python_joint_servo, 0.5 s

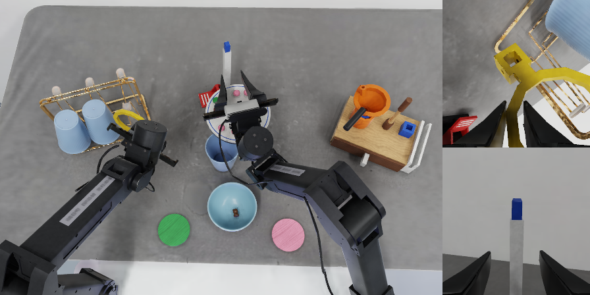R joints 41 122 65 71 26 -5, 480 6 202, 95 25 17, 25 -97 -1, 43. L joints -23 84 52 -18 -25 -161, 375 216 120, 69 16 -70, 33 79 52, 14. Camera -2 2 976, 37 3 -93, 2 -100 -2
right.servo_j([0.721, 2.126, 1.127, 1.231, 0.452, -0.089])
right.gripper.move(0.043)
left.servo_j([-0.401, 1.463, 0.903, -0.306, -0.443, -2.808])
left.gripper.move(0.014)

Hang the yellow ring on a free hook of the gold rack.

right.gripper.move(0.044)
left.servo_j([-0.392, 1.486, 0.881, -0.282, -0.460, -2.827])
left.gripper.move(0.000)
